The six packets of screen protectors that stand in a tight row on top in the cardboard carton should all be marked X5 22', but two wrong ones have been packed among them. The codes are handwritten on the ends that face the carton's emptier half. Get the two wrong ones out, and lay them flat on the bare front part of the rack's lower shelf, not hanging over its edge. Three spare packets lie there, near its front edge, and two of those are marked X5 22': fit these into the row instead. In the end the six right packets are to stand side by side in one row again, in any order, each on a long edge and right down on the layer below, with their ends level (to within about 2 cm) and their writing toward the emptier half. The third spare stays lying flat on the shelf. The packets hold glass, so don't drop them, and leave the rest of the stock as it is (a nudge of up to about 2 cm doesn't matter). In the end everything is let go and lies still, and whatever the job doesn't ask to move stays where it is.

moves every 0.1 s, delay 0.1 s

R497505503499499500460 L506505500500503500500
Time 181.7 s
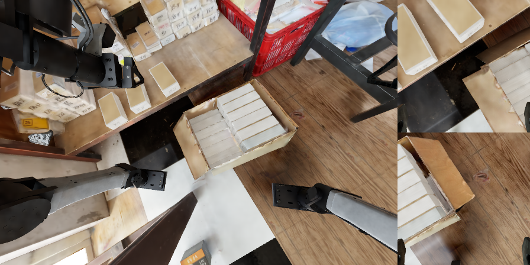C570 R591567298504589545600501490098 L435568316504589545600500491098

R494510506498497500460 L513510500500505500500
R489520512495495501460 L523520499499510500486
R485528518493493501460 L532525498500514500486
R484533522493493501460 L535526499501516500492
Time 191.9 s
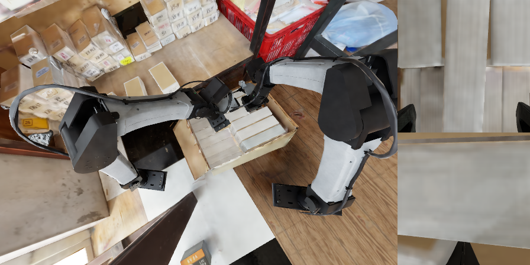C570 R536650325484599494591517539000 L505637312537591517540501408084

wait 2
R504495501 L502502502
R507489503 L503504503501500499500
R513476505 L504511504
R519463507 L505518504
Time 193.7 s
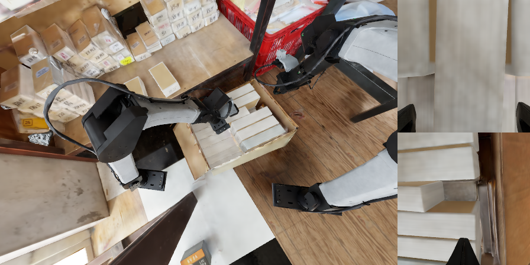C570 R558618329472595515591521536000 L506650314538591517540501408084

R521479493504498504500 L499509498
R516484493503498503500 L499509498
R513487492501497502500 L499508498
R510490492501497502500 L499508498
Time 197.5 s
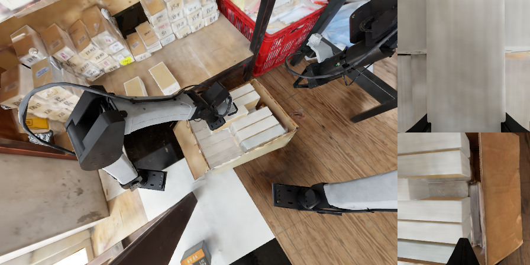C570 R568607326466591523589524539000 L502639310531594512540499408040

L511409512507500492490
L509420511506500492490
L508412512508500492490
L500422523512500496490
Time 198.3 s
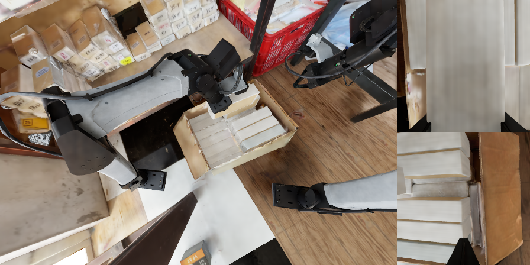C570 R568607326466591523589524539000 L505611319530593521537509407040

L480477566525496506490
L483476568526497505490
L487471570528497503490
L494466559525498499490
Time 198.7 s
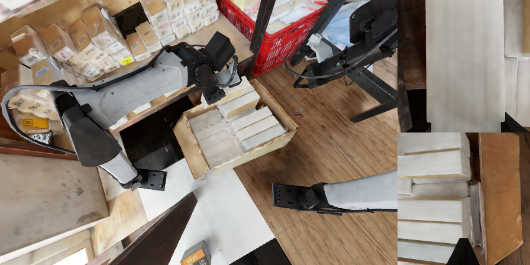C570 R568607326466591523589524539000 L498614331518593532534524409040

L496462562527497498490
L496461566528497498490
L494461573531497499490
L494462564527496498490
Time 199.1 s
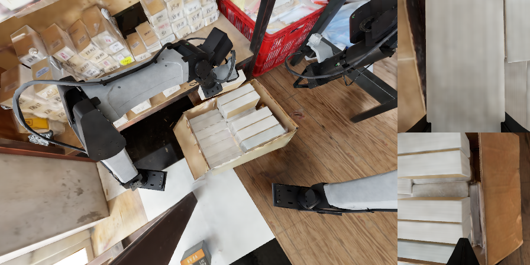C570 R568607326466591523589524539000 L497614341514590542530536412040

L491460566528495499490
L491458568530495499490
L495457560528495497490
L493456564529495497490
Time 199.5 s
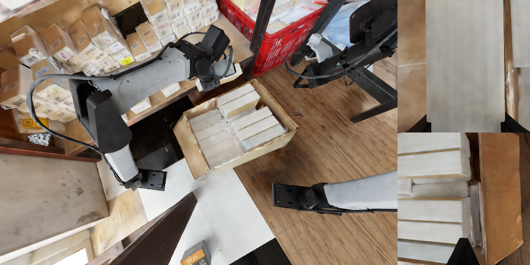C570 R568607326466591523589524539000 L494616352510585552527548416040

L491457568531494499490
L493456561529494497490
L491457565532494498490
L489456566532494498490
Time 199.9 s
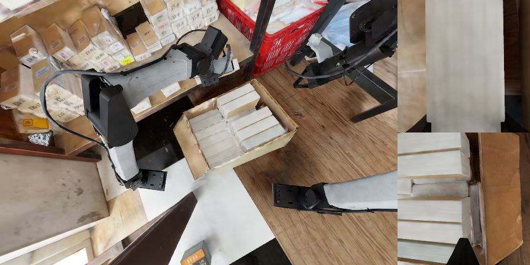C570 R568607326466591523589524539000 L492618361506580560522557421040

L491454558530494496490
L488459561531493497490
L483463566533492499490
L479468569533490500490
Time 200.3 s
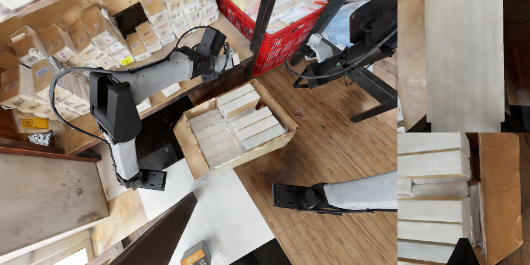C570 R568607326466591523589524539000 L495617370509571570518568429040

L473478567531488501490
L473482558528489501490
L479481545524491500490
L483485534519493499490
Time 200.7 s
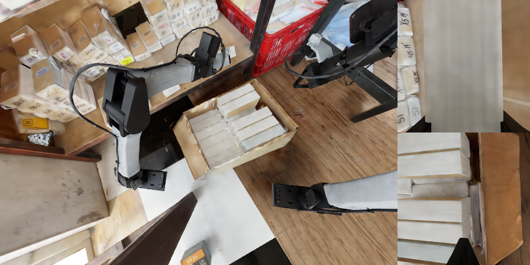C570 R568607326466591523589524539000 L491622383504559581520579442040

L484489526515494499490
L483492522513494498490
L482494520511493498490
L481496518510493499490
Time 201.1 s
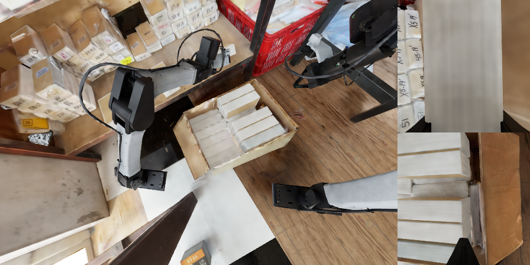C570 R568607326466591523589524539000 L492624386505554584520582446040

L481496516509493500490
L480497515508493500490
L479499514507494501490
L479500513507494501490
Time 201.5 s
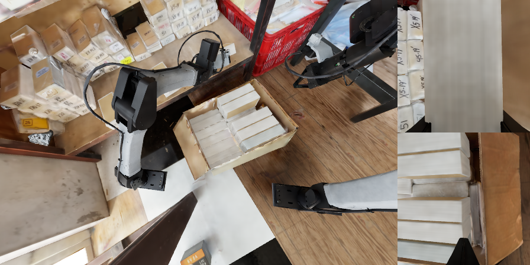C570 R568607326466591523589524539000 L492625388505552585522583448040

L478502513506494501490
L478502512505494501490
L478501511505494501490
L478500509504494502490
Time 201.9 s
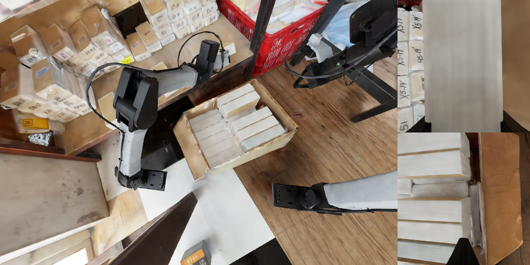C570 R568607326466591523589524539000 L492626389506551586522583450040

L478500509504494502490
L478500509504494502490
L478500509504494502490
L480499508504494502490
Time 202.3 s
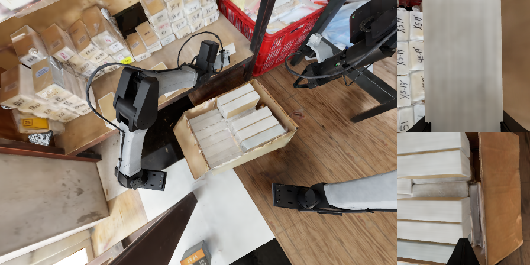C570 R568607326466591523589524539000 L491626390505549587522584451040

L483499506502494501490
L490499504502496501490
L497498501
L501498499
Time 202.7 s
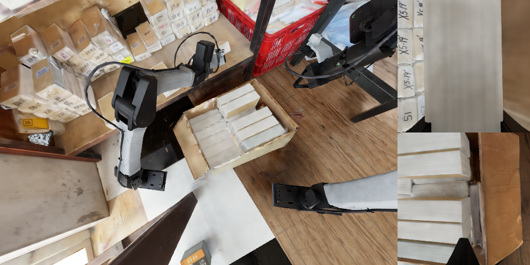C570 R568607326466591523589524539000 L486626392500548588523585454040

L503498499
L504498499
L504498499
L504497499
L504497499
L504497499
L503498499
L502497500
L501498500
L501497500500500499540
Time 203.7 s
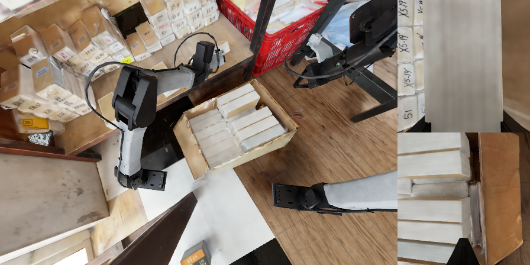C570 R568607326466591523589524538000 L486626392499548588523586454040

L501497500500500499540
L502498499500501499535
L503497499500501499508
R497501500500501500540 L506496492
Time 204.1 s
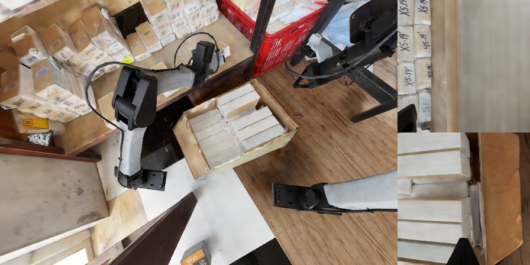C570 R568607326466591523589524538000 L485626392498547588523586454086

R494502500501501501540 L509496486
R485504500502504502540 L514494477
R475506500503506502540 L520490471
R463504501506508503540 L521482468499500496500
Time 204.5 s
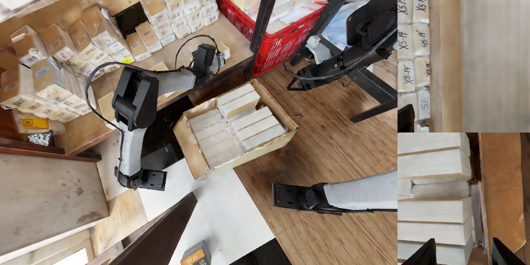C570 R565610325465591521590526535066 L487627388497547588522587455086

R457499505509511504532 L519475470498498493500
R470495508509510503516 L511475479498497493500
R475494511510511503506 L500465487497493492500
R477496512510512503500 L492460491495490491500
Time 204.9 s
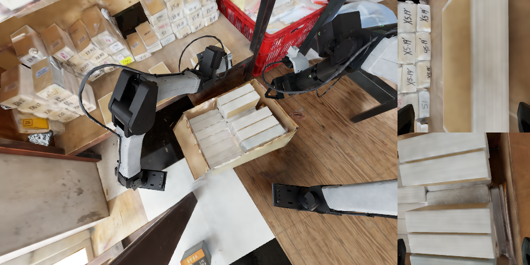C570 R553612325465590527591527531097 L493622381499547588527585455086

R473498509509512504500 L491452493494489489500
R465497508510511505500 L489442494494486486500
R464495509511512506500 L485439493494484483500
R471494509510512505500 L484451491494486486500
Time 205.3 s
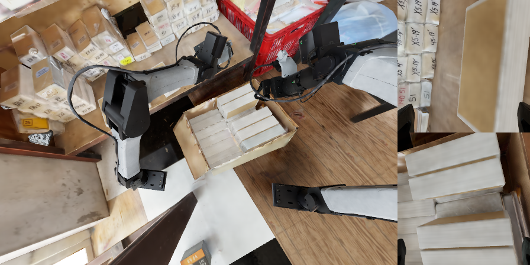C570 R543615324465588532593528523097 L492608381495551586541580456086

R470491508510513507500 L474471489492484485512
R468490506511514509500 L465488488489482484512
R464489499510513513500 L458497490488480482506
R462487495510513515500 L455497491489479480500
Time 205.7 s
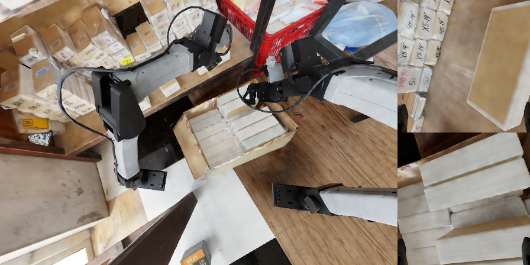C570 R533617322464585539593533515097 L485604380489557581558570458097

R464484495510513517500 L458494490491480477500
R463483495510514518500 L463492489492480476500
R463482495510514519500 L465493487492481475500
R462481495510514520500 L465499486490481476500
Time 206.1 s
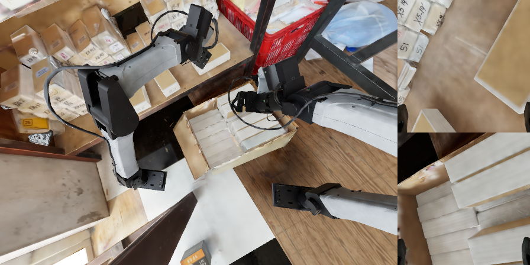C570 R522618316458579545589544507097 L473603380484564575578555469097

R463480495510514520500 L464503485489481476500
R464479495510514521500 L464506484489481476500
R468477494509513521500 L465505483489481476500
R472476493508512522500 L466504482489481476500
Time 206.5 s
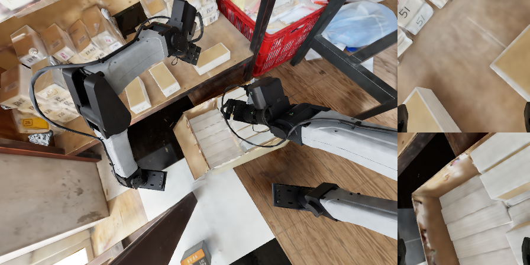C570 R510618309451571551583556500097 L462605380484572567592536483097

R477474492506511523500 L467505482488481475500
R480473490505510523500 L467506481488481475500
R482472487503508524500 L467506481488481475500
R482473485502507524500 L468505480488481475500
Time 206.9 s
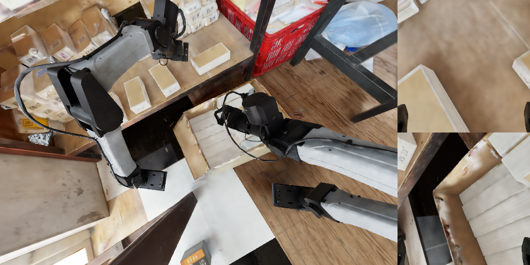C570 R505616303444563554572569494097 L450607380487580559599516501097

R483473484502507524500 L470505480488481475500
R482474483502506524500 L471505479488482475500
R483474483501506524500 L472505479488482475500
R483473483501507524500 L473503479488482475500
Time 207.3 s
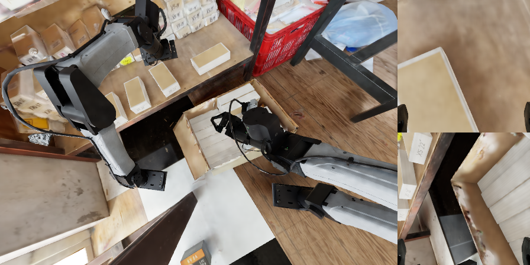C570 R500615295436555554559580488097 L439609380493586551598496521097

R484471483501507525500 L474503479488482475500
R485471484501507524500 L477502479489483476500
R489473492502506520500 L487499481491488481500
R490473494503506519500 L495502483492490483500
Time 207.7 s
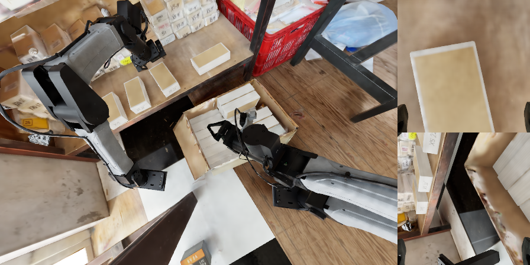C570 R496613288430547554546587483097 L428611378499590544590482539097

R491474495503506518500 L501504484493493485500
R492476492503505517500 L501506484493493486500
R494477496503504515500 L500507484493495489500
R496477499504504513500 L501508486494496490500
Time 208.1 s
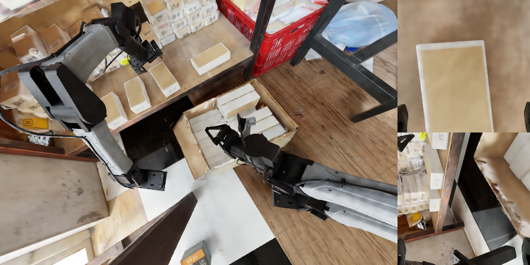C570 R494611284427541555537591480097 L427613377504591542585475546097

R496478500504504512500 L503508487494497491500
R496480498504503511500 L504509488495497492500
R496481498503503511500 L503509490496497492500
R497483499503503510500 L503509491496498493500
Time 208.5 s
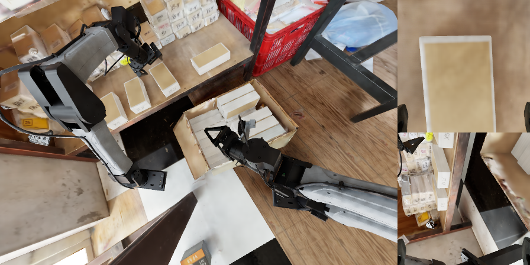C570 R493610283426538556532593479097 L427615376506591540583473549097

R498483500503503509500 L502506492496498493500
R498484500504502508500 L502504493497498493500
R499486501504502507500 L502504492496499494500
R499486501504502507500 L502505491496499494500
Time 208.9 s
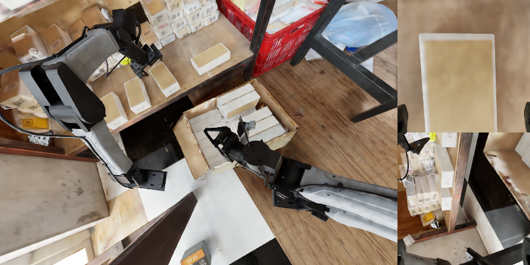C570 R492609283426536557529593479097 L427616376507591540582472550097

R499486501504502506500 L503504491496499495500
R499487501504501506500 L503504491496499495500
R500488501503501505500 L502504491496500495500
R500490502503501504500 L503504491496500495500
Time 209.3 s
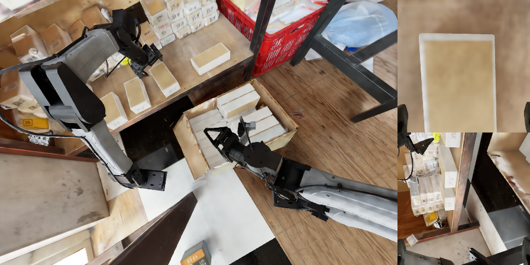C570 R492607283425533558526594480097 L427616376507591540582471550097

R500491501502501503500 L502504491496500496500
R500494501 L501502493497500497500
R500498500 L501501494497500498500
L501500494
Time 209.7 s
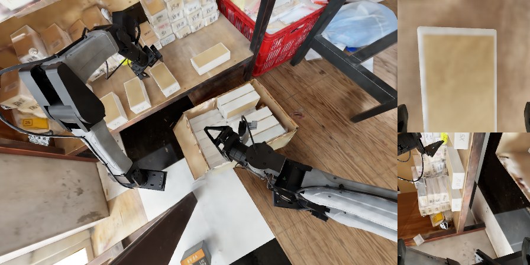C570 R492605283425529560523596482097 L427617375511592538581469551097

R500502499 L500500496
R500502499 L500499498
R500502499 L500498499
R500502500 L499498500
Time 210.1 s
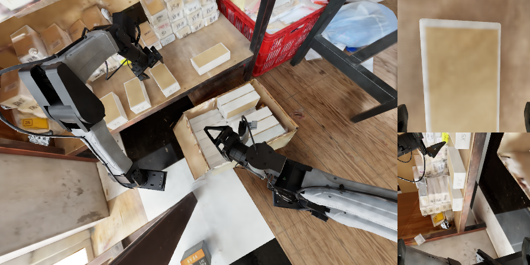C570 R492605283425529559523596482097 L428618374511593536580470551097

R500502500 L500497501
R500502500 L499497501
R500502500 L499497501
R500502500 L499497501
R500502500 L500497502
R500502500 L500497502
R500502500 L499497501
R500502500 L499500502
L499502502
R500502500 L499508504
L499513505
L499521505
R500502500 L499528505
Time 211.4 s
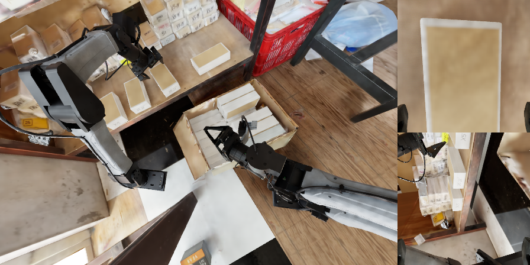C570 R492605283425529559523596482097 L427618374511592537580470551097

L500530504
L501529506
L504525508
L507521510
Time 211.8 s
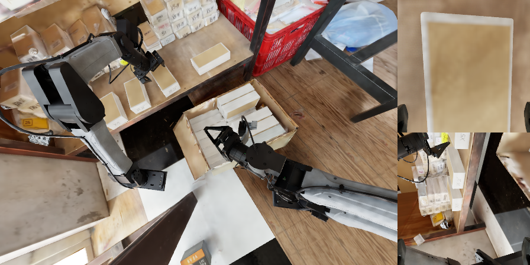C570 R492605283425529559523596482097 L427622374511592537580470551097

L510521511
L514523512498500501500
L512524512496500505500
L512523510494501509500
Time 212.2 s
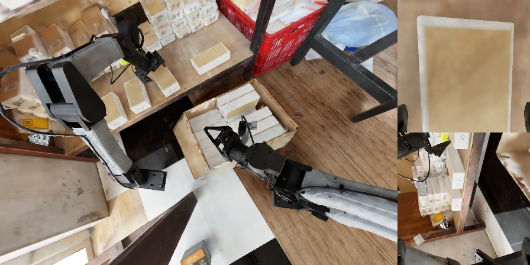C570 R492605283425529559523596482097 L428624376511592538579469552097

L509524504491501513500
L504528498488500515500
L503528497488500514500
L502529496488501515500
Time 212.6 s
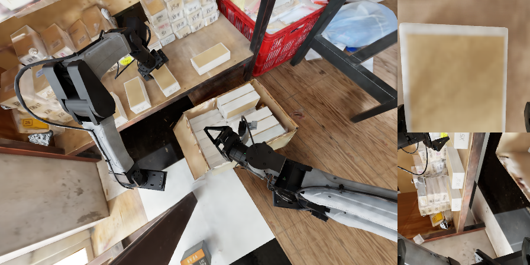C570 R492605283425530559523595482097 L430626378502595533582480553097

L502529494488501515500
L502527494489501513500
L502525494491501510500
L502523494492501508500
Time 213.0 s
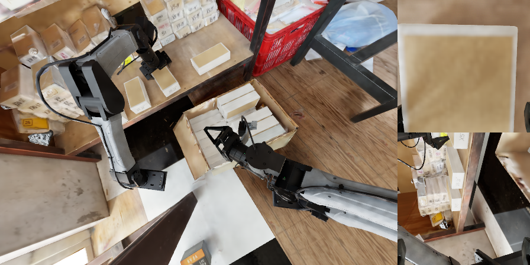C570 R492605283425530559523595482097 L430628379493596527584491554097

L502521495494501506500
L502521496495501505500
L502521496495501505500
L502518496495501504461
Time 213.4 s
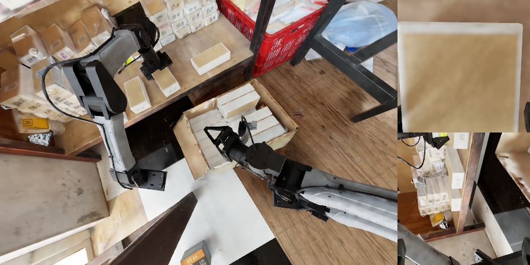C570 R492605283425530559523595482097 L430630378490596525584495553097

L501512497497500503461
L501505499499500501472
L501505499499500501475
L501505499499500501476
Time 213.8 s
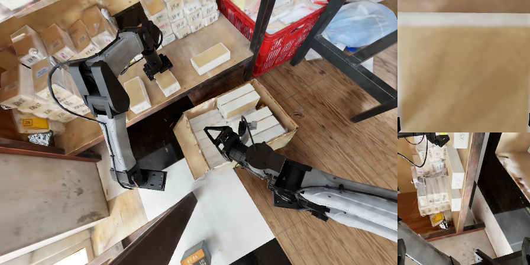C570 R492605283425530559523595482097 L430632378488596523584497553084

L501505499499500500476
L501505499
L501505499
L501505499
L501505499
L500505499
L500505499
L500505499
L501505499
L500504499
L500504499
L500504499
L500504499
L500504499
L501497497
L503490495
L506471490
L508452485
L513437476
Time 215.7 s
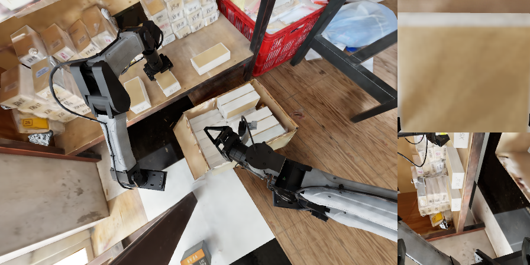C570 R492605283425530559523595482097 L431631376487597521584500554084

L515422471
L509427481505499499490
L502429491509499498490
L503427487512498498490
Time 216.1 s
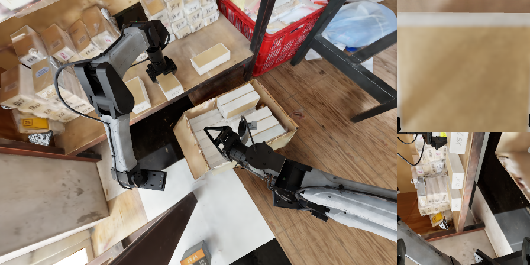C570 R492605283425530559523595482097 L437629368485598510586507551084

L500429491514498497490
L506427481514498497490
L512428475514499497490
L510436480513499497490
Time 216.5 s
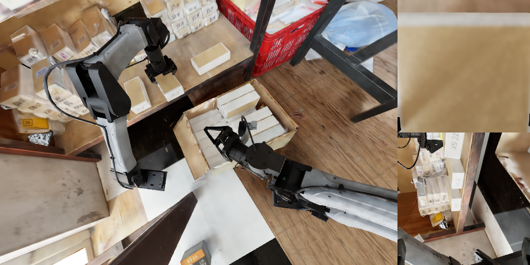C570 R492605283425530559523595482097 L439623361485598510585507552084

L512440479514498497490
L512443477514497497490
L513444468513496497490
L511444476514497496490
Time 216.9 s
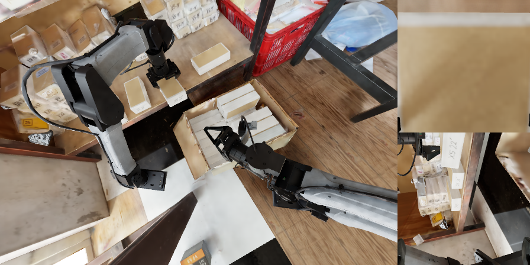C570 R492605283425530559523595482097 L444621351484598509585509552084

L513448477513495495490
L512454475512492494490
L514460469510490493490
L511461475510491493490
